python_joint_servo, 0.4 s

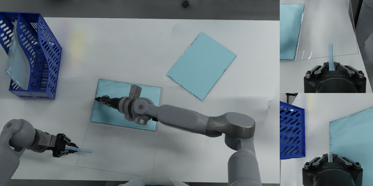R joints -18 79 -60 81 132 1 27, 438 253 20, 29 72 -63, -8 -64 -76, 12. L joints 137 -20 -70 -117 -8 -1 66, 204 317 66, -5 -48 -88, -99 10 0, 15. Camera 94 48 1249, 30 1 -96, 3 -100 0
right.servo_j([-0.321, 1.374, -1.056, 1.422, 2.301, 0.012, 0.463])
right.gripper.move(0.012)
left.servo_j([2.386, -0.357, -1.223, -2.036, -0.141, -0.018, 1.147])
left.gripper.move(0.015)

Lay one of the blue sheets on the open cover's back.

right.servo_j([-0.280, 1.348, -1.040, 1.490, 2.317, -0.006, 0.518])
right.gripper.move(0.020)
left.gripper.move(0.000)
